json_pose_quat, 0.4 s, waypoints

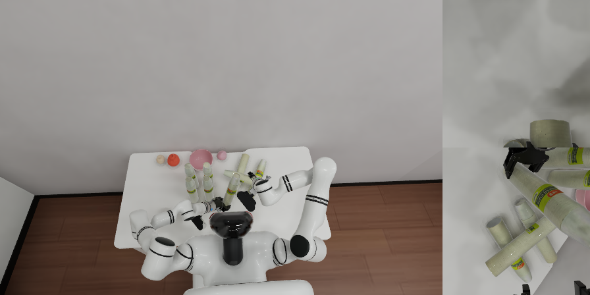R 357 -139 308, 52 -4 -86, 70 60 39, 59. L 325 9 78, 35 -56 -75, 80 60 -7, 48. Camera -124 31 1406, 52 -1 -85, -5 -100 -2
{"right": {"position": [0.357, -0.139, 0.308], "rotation": [0.249, 0.435, 0.860, 0.101], "gripper": 0.059}, "left": {"position": [0.325, 0.009, 0.078], "rotation": [0.299, 0.408, 0.842, -0.187], "gripper": 0.048}}

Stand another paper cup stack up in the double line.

{"right": {"position": [0.380, -0.141, 0.260], "rotation": [0.244, 0.559, 0.783, 0.124], "gripper": 0.060}, "left": {"position": [0.299, 0.070, 0.076], "rotation": [0.402, 0.379, 0.808, -0.204], "gripper": 0.040}}
